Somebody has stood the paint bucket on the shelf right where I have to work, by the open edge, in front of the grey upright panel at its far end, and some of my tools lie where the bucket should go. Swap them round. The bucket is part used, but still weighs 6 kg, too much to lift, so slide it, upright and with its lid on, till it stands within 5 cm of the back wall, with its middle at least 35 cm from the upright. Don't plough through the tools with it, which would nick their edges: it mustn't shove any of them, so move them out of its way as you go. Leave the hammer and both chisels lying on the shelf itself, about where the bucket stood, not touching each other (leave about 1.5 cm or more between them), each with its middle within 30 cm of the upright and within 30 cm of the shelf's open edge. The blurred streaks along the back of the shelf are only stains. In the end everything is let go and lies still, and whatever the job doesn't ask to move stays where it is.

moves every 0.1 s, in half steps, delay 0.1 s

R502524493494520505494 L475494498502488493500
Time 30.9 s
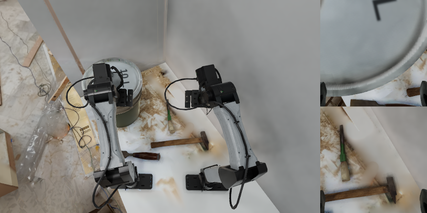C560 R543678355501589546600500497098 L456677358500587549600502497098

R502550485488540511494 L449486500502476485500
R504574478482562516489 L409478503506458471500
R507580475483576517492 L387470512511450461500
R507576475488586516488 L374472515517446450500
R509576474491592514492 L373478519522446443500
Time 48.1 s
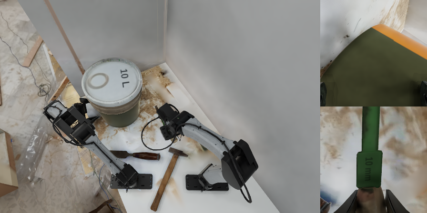C560 R511727337487596524588500548027 L414736382569544557497423564098

R516508352492420491490 L561462502493506477500
R519512371492430491490 L572456503492508473500
R521516404492446491490 L578452503492508470500
R522520422492456491490 L586448504492510467500
R517520450492472491490 L596448503493510468500
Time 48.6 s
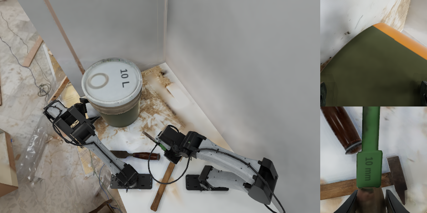C560 R512724312477596517557499582027 L414736382570544557493425566098

R512522471492484491490 L605450501495510470500
R510522484493492493490 L618450500496512471500
R507522486493494493490 L626450498497516479500
R505522488493494493490 L635452498498518483500
R505520488492494494490 L642452500500520484500
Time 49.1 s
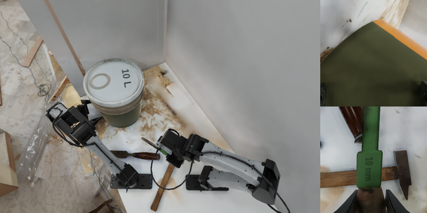C560 R514724309478596515551499586027 L418736380570539560484427566098

R505518490493496495490 L649454502502522485500
R502512493 L651456502505522485500
R500506497 L656458501505522485500
L657458500507522483500
L659460498510522484500
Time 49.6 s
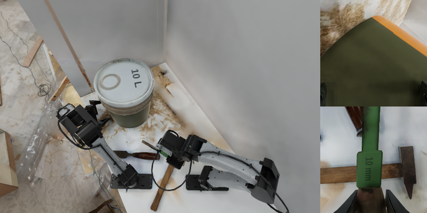C560 R514727307480597511549500587027 L432734378571539559485427567098

L660460497510522484500
L662462493511524482500
L661460491512524484500
L661462489514526482500
L658464486515528484500
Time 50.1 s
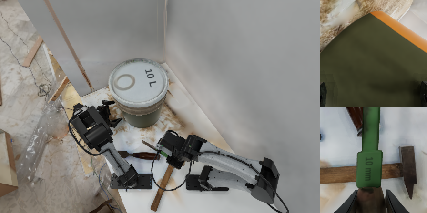C560 R514727307480597511549500587027 L450733377572538557487426566098

L657464484515530484500
L655464483515532484500
L656464480516532485500
L656464477518534484500
L656464474519536486500
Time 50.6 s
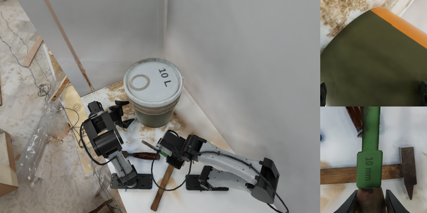C560 R514727307480597511549500587027 L465733375574539555490426566098

L656464474521538487500
L655462473520538490500
L653462471522538491500
L652460470522538491500
L651458471523538490500
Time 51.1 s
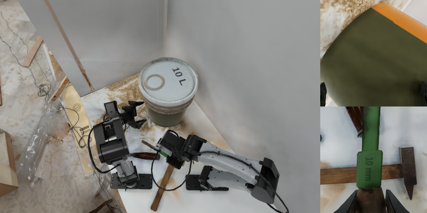C560 R514727307480597511549500587027 L482733374575540553494425566098

L642456470525538492500
L635454471526538490500
L609454473525536489500
L602454474525540489500
L576470489521530497500
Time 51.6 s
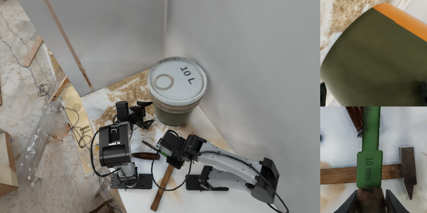C560 R514727307480597511549500587027 L491733373572542555493425566098

L549488504519516507500
L500500500500500500500
L500500500500500500500
L504498496
L509494498
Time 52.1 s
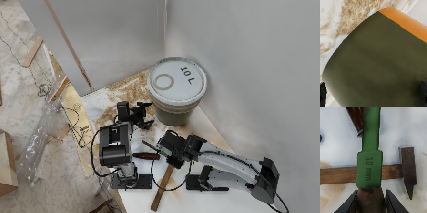C560 R514727307480597511549500587027 L491734373571545554493428569098

L504492502504504499500
L503490503507502499500
L504490504507502499500
L502488506507502499500
L502490506507502499500
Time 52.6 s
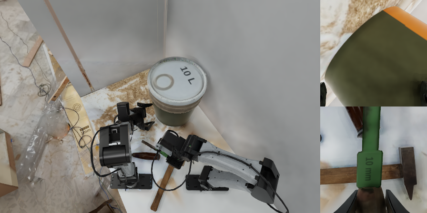C560 R514727307480597511549500587027 L491735372571545553493429570098

L480490510507504499500
L457490514507504499500
L448490556504516502500
L450498592500528506500
L477504619498546507500
L497510617497558505500
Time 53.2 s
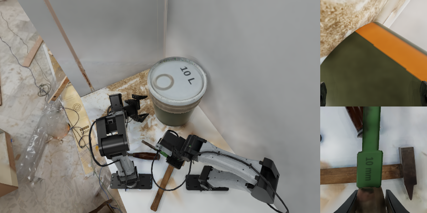C560 R514727307480597511549500587027 L483731386575543551499424565098

L532514600500568503500
L559518584501574499500
L584518546502572496500
L591518518503568495500
L576518486499554493500
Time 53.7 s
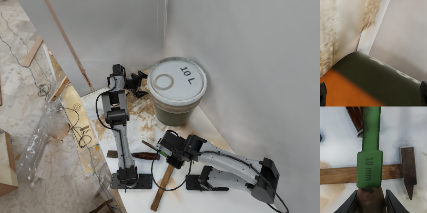C560 R514727307480597511549500587027 L488730417587542524527417548098

L560518477499542493500
L533518462490526495500
L516516464485514495500
L506512468483506496500
L503512476486502496500
